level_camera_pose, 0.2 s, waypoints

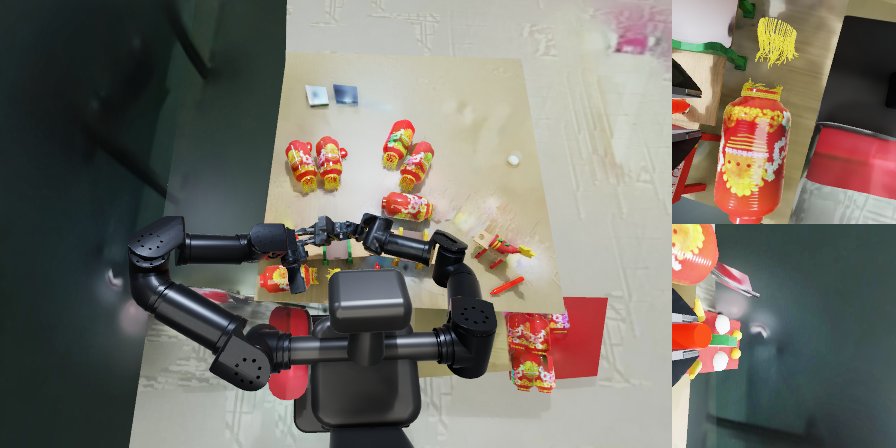R -150 1144 337, -95 32 -3, -4 0 100, 19. L -143 1086 234, 0 100 0, -98 0 -22, 25. Camera 1326, -1 95 32, 100 1 0
R463786334405532497496500600019 L464771308500600500402500478025

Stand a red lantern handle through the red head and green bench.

R463786334404529497496500600000
